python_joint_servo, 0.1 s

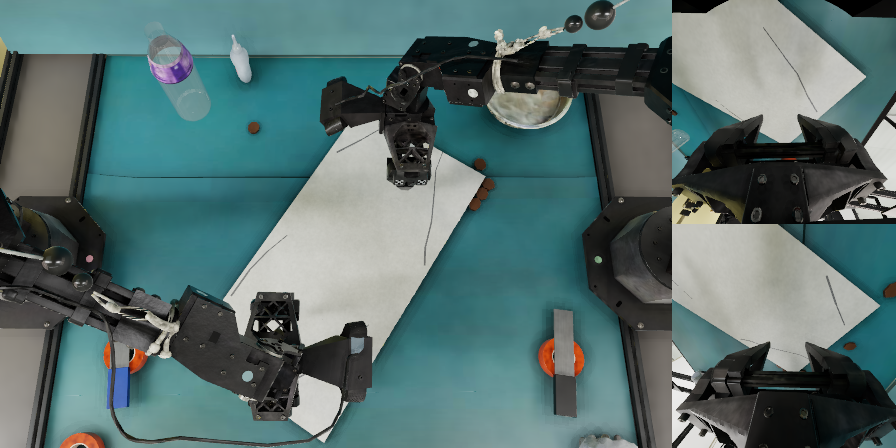R joints -25 20 10 12 66 -32, 142 -91 74, -19 0 -98, 98 0 -19, 61. L joints -23 19 11 11 64 -27, -124 87 69, 18 1 -98, -98 1 -18, 61. Camera -172 3 792, 29 1 -96, 0 -100 -1
right.servo_j([-0.444, 0.342, 0.178, 0.204, 1.154, -0.554])
right.gripper.move(0.061)
left.servo_j([-0.396, 0.336, 0.197, 0.188, 1.119, -0.473])
left.gripper.move(0.061)

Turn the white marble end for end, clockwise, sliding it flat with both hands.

right.servo_j([-0.486, 0.487, -0.037, 0.199, 1.286, -0.699])
left.servo_j([-0.438, 0.470, -0.008, 0.184, 1.246, -0.624])
